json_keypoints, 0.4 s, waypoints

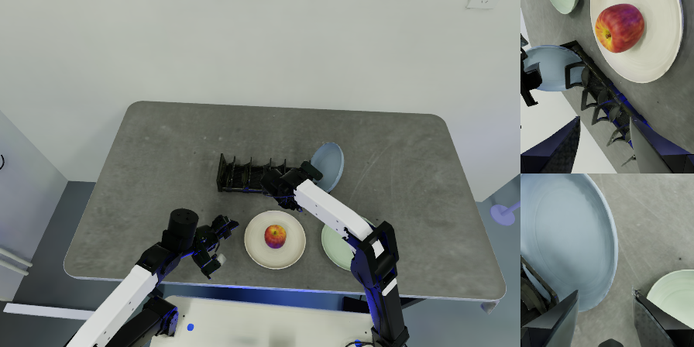R 398 -111 150, 55 -58 -60, -70 -71 5, 40. L 239 142 172, 56 -60 -56, -18 57 -80, 39. Camera -92 44 959, 55 4 -84, 9 -100 1
{"right": {"points": [332.5, -40.7, 221.8, 419.5, -89.4, 148.6, 377.4, -132.0, 151.5]}, "left": {"points": [171.5, 214.6, 239.3, 233.6, 159.2, 147.8, 244.5, 125.0, 195.3]}}

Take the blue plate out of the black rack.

{"right": {"points": [347.0, -40.2, 215.0, 429.6, -102.9, 147.6, 381.7, -139.0, 149.1]}, "left": {"points": [171.5, 214.4, 239.5, 233.5, 159.4, 147.6, 244.5, 124.6, 195.8]}}
